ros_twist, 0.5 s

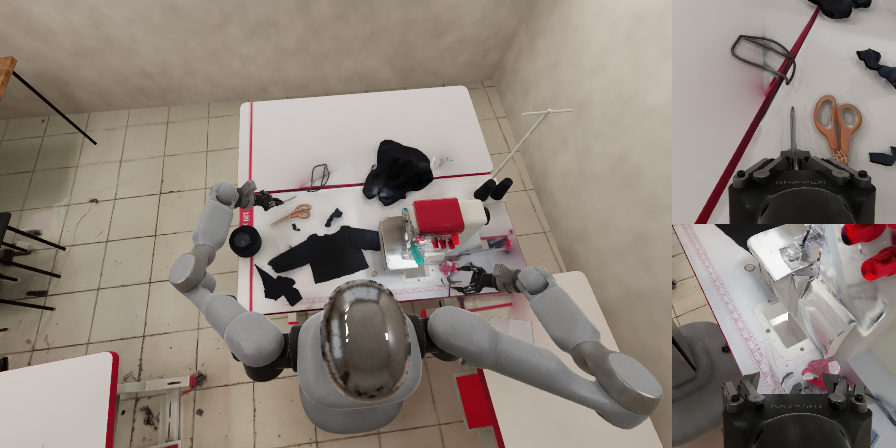R 210 -420 84, 29 51 -81, 87 -49 0, 75. L 626 242 33, 24 -61 -76, -93 -36 -1, 6. Camera -26 36 1285, 39 -2 -92, -9 -100 -2

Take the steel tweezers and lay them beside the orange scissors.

right_twist: {linear: {x: 0.041, y: -0.036, z: -0.018}, angular: {x: -0.01, y: 0.00, z: -0.02}}
right_gripper: {position: 0.075}
left_twist: {linear: {x: 0.007, y: 0.003, z: -0.025}, angular: {x: 0.00, y: 0.00, z: 0.00}}
left_gripper: {position: 0.000}
